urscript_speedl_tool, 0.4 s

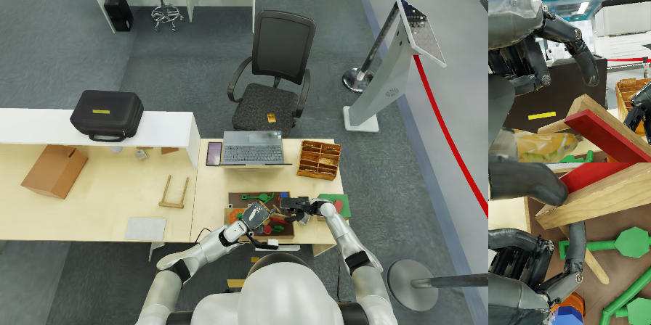R 173 1150 315, -60 60 -54, -39 37 84, 15, tips 29 114 123, 18 136 133, 2 107 74, -20 110 78, -39 109 74. L 109 1087 306, 48 79 39, -45 60 -67, 46, tips 55 -105 119, 61 -158 129, 28 -105 68, 7 -114 72, -12 -119 68. Camera 1291, -1 89 46, 100 1 0

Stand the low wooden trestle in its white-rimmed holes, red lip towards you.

speedl(in_tool([0.000, 0.000, -0.001, 0.00, 0.00, 0.00]), a=5) # right
rq_move(255) # right
set_thumb([0.000, 0.000, 0.000]) # right
set_index([0.000, 0.000, 0.000]) # right
set_middle([0.000, 0.000, 0.000]) # right
set_ring([0.000, 0.000, 0.000]) # right
set_little([0.000, 0.000, 0.000]) # right
speedl(in_tool([-0.001, 0.003, 0.021, 0.00, 0.00, 0.00]), a=5) # left
rq_move(136) # left
set_thumb([0.000, 0.000, 0.000]) # left
set_index([0.000, 0.000, 0.000]) # left
set_middle([0.000, 0.000, 0.000]) # left
set_ring([0.000, 0.000, 0.000]) # left
set_little([0.000, 0.000, 0.000]) # left
